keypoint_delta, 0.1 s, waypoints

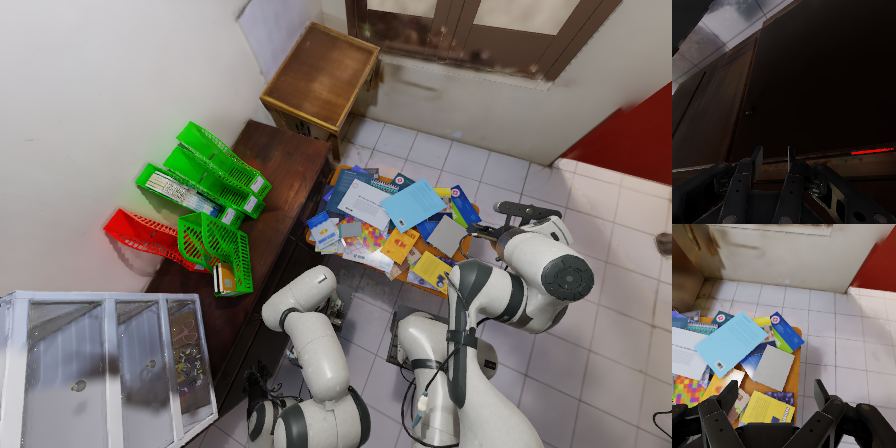R 350 729 187, 16 87 46, 96 -2 -29, 89. L -522 1135 -288, -44 66 61, -81 0 -58, 35. Camera 1128, -14 95 29, 99 15 0

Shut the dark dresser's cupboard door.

done
